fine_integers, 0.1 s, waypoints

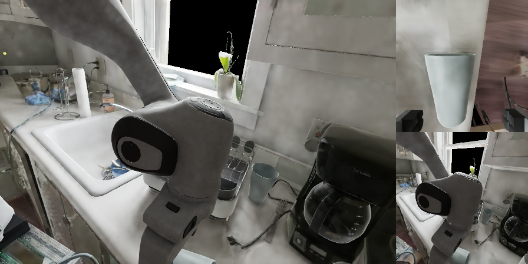R 121 -507 132, -7 4 -100, -99 10 8, 78. Camera -109 -597 496, 85 31 -43, 39 -91 12
12108,-50685,13194,20836,-23103,-1224,7757

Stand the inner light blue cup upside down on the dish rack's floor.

14079,-44974,12003,19392,-21873,2519,7800
